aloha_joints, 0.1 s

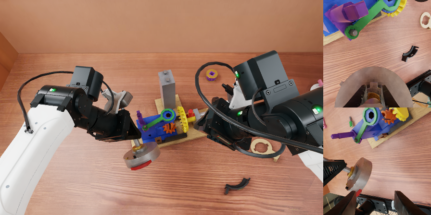R joints 26 81 87 -70 -23 50, 257 -52 293, 21 53 -82, -26 -78 -57, 39. L joints -7 87 74 -69 34 -5, 277 127 207, 7 -57 -82, -9 -82 57, 14. Camera 54 8 754, 49 8 -87, 5 -100 -6
[-0.116, 1.514, 1.289, -1.197, 0.599, -0.088, 0.15, 0.451, 1.409, 1.524, -1.213, -0.408, 0.875, 0.42]

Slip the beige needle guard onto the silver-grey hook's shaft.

[-0.236, 1.529, 1.354, -1.143, 0.637, -0.298, 0.00, 0.392, 1.462, 1.590, -1.293, -0.524, 0.913, 0.42]
